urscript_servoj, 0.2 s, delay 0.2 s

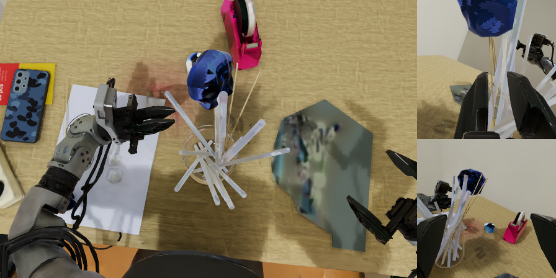R joints 7 -44 -47 -14 59 13 77, 212 -227 269, 58 81 10, 81 -59 7, 82. L joints -35 50 -28 20 -80 1 -75, 288 84 176, 20 -92 34, -93 -6 37, 18. Camera 149 19 701, 20 -1 -98, 12 -99 4
servoj([0.1282, -0.7752, -0.8123, -0.2490, 1.0317, 0.2320, 1.3436]) # right
rq_move(0) # right
servoj([-0.6059, 0.8645, -0.4929, 0.3550, -1.3878, 0.0128, -1.3043]) # left
rq_move(198) # left

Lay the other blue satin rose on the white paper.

servoj([-0.6776, 0.8053, -0.5037, 0.4431, -1.3993, 0.0424, -1.3537]) # left
rq_move(199) # left
